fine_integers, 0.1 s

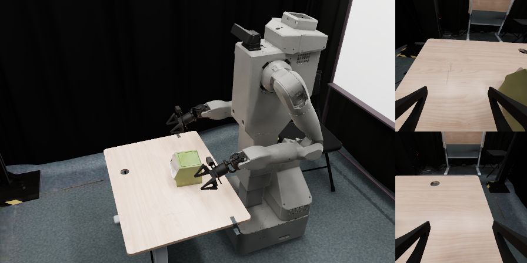R 454 -247 142, 94 -1 -35, -1 -100 0, 89. L 448 247 133, 93 0 -36, 0 -100 0, 89. Camera 885 1440 1298, -28 -78 -56, -94 34 0
45438,-24711,14233,25736,-190,17905,8925,44777,24728,13319,25857,14,17767,8921

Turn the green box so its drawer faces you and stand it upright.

45469,-24371,14519,26060,177,18016,8085,44795,24588,13549,25878,-302,17572,4948
